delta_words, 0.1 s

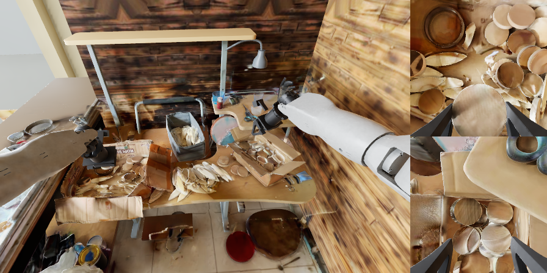R 228 554 704, -36 87 33, 80 11 59, 58. L -386 583 536, -11 93 36, 98 5 17, 49. Base. Camera 733, -1 64 77, 100 1 0

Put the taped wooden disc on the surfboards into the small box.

R right 15 near 1 cw 1 L right 19 up 5 away 3 tipaway 1 cw 2 close 7
